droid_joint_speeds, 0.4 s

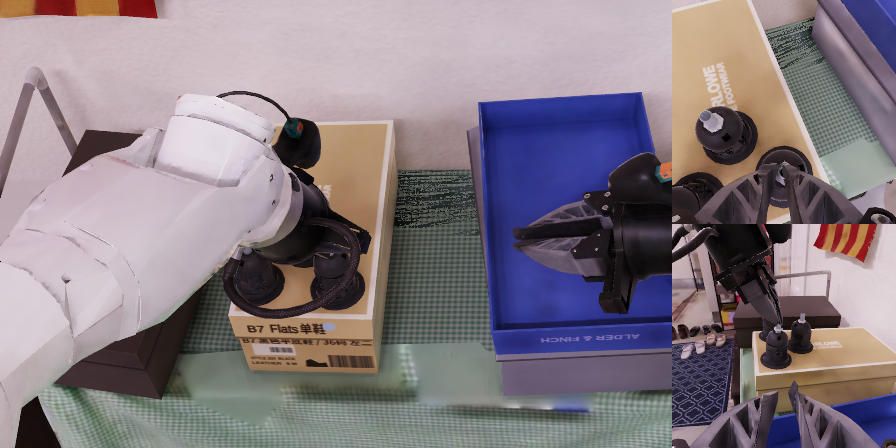R joints 7 -51 -15 -69 82 3 51, 552 -2 213, 17 93 -34, 98 -18 -1, 15. L joints -45 -61 59 -80 -140 44 3, 579 188 178, 42 -17 -89, -34 -94 2, 11. Camera -2 3 957, 61 18 -78, 11 -98 -14

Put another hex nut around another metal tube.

[0.00, 0.00, 0.00, 0.00, 0.00, 0.00, 0.00, 0.83, -0.03, -0.07, 0.12, 0.00, -0.05, -0.07, -0.09, 0.74]
